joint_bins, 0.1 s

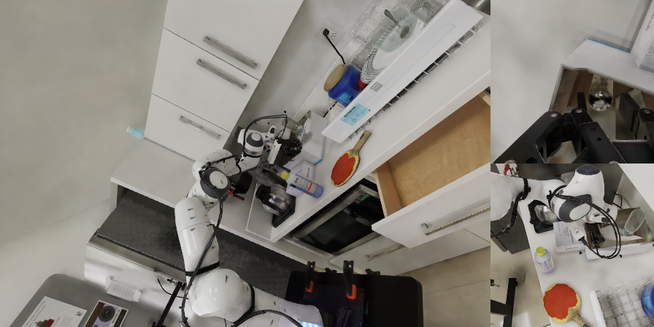R joints 11 52 8 -69 -24 125 8, 765 181 97, 15 -19 -97, -32 92 -23, 39. Camera 0 -766 542, 49 86 -16, 30 -34 -89

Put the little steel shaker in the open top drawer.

128 130 128 130 128 127 128 117
